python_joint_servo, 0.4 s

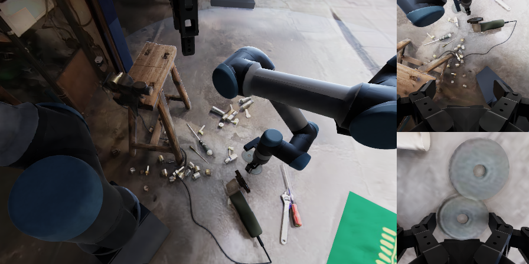R joints -204 15 130 -233 -89 16, 100 -190 -420, -2 0 -100, 20 -98 -1, 77. L joints -204 -116 115 -88 -91 19, 179 125 305, -2 0 -100, -99 16 2, 85. Camera -154 228 506, 51 -20 -83, -37 -93 0
right.servo_j([-3.565, 0.256, 2.266, -4.072, -1.560, 0.286])
right.gripper.move(0.077)
left.servo_j([-3.563, -2.032, 2.013, -1.544, -1.586, 0.323])
left.gripper.move(0.085)

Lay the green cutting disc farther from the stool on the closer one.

right.servo_j([-3.654, 0.172, 2.306, -3.866, -1.473, 0.188])
right.gripper.move(0.066)
